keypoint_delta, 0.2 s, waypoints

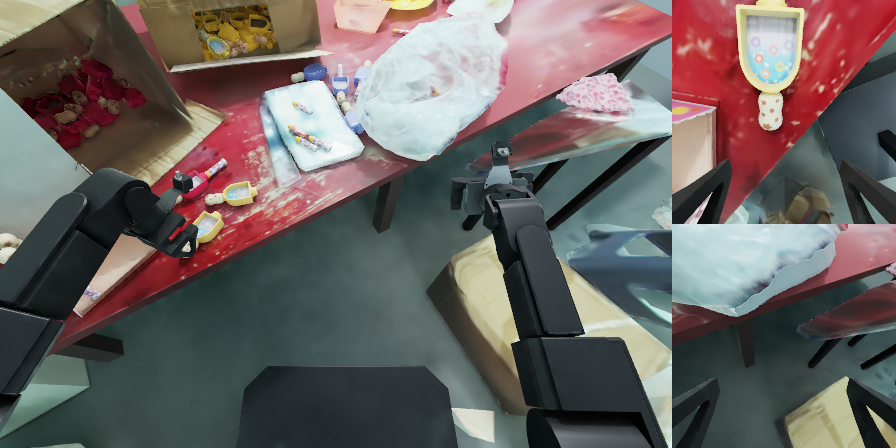R 305 505 400, 11 53 84, 99 -16 -3, 99. L -328 532 268, 0 100 -1, 91 0 -42, 84. Base. Camera 618, -1 86 51, 100 1 0

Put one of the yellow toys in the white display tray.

R500500500505499500496501500 L500500500496500502504500498 B510499494
